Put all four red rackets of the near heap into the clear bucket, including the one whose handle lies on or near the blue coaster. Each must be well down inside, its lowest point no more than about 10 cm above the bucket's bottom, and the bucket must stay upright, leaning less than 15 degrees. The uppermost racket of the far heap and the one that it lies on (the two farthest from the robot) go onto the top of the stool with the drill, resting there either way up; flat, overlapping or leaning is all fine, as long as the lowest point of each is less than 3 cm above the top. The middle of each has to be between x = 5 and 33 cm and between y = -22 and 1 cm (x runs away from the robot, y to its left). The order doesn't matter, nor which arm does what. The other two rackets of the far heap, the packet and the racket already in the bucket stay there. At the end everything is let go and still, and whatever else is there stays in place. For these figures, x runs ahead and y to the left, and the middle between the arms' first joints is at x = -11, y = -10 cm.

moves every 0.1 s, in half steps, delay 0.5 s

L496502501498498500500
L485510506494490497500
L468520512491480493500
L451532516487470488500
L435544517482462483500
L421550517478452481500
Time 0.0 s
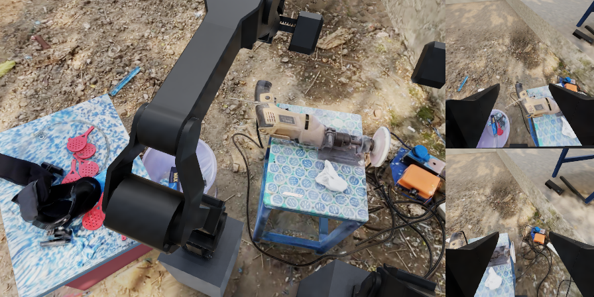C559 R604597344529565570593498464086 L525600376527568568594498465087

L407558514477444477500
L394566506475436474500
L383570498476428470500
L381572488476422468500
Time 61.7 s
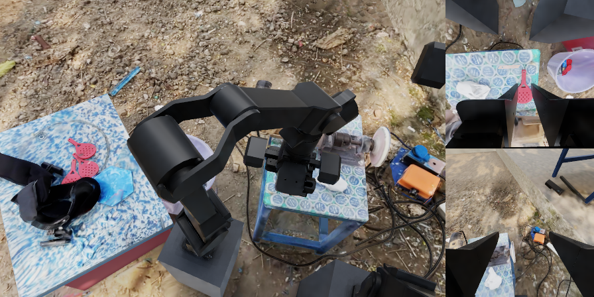C559 R604597344529565570593497464086 L537653325499600505403498523022

L500478498500492500500
hold
hold
hold
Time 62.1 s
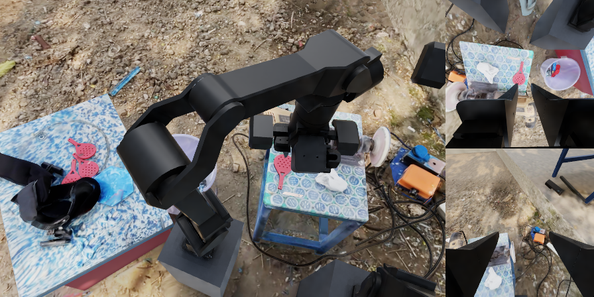C559 R604597344529565570593497464086 L538629326497600505400497500022

hold
L502500502500498500500
L499502510500490500500
L497502522500480498500
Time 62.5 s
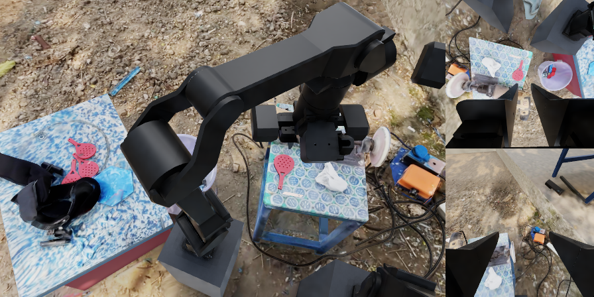C559 R604597344529565570593497464086 L538626326497600504400497496022

L495502534500468498500
L492502547500458500500
L488504557498448500500
L483506566498440498500
L476508575500432498500
L464512584500424500500
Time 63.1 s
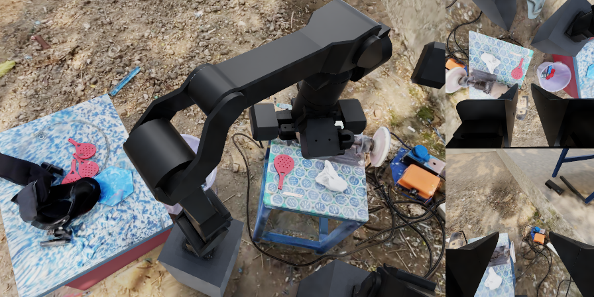C559 R604597344529565570593497464086 L537627330497600504401498484022

L454514589500418500500
L441516593500414498500
L426520595500408498500
L412524595500404500500
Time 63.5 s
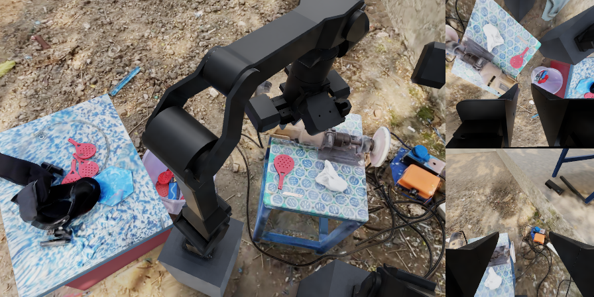C559 R604597344529565570593497464086 L534628343496600503416498446022

L399528591500400500500
L383530585500398500500
L371534575500398500500
L356538563502396500500
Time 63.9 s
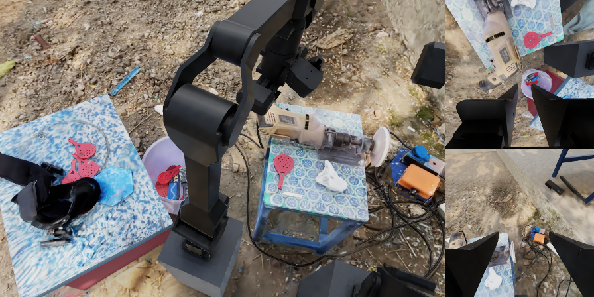C559 R604597344529565570593497464086 L522632361494600500461498408022

L348540550502396500500
L342542537500396500500
L337546522500398500500
L336548504500398502500
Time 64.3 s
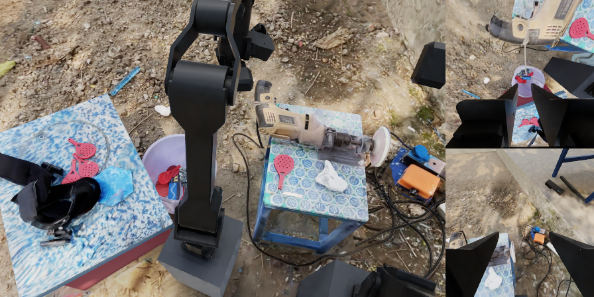C559 R604597344529565570593497464086 L499638379495600495531497405022

L338548488500402502500
L342548474500406502500
L350548463500410502500
L361546453500416502500
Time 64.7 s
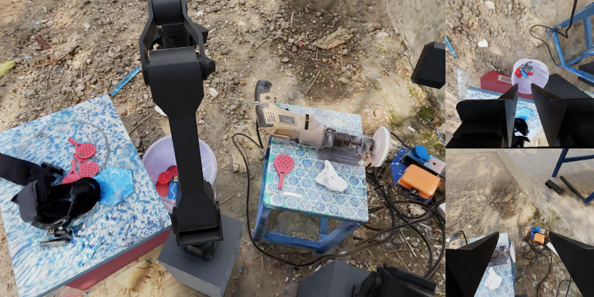C559 R604597344529565570593497464086 L467647386497600492586498450022

L372546444500422502500
L387542440500428502500
L401538440500436502500
L417534444500444502500
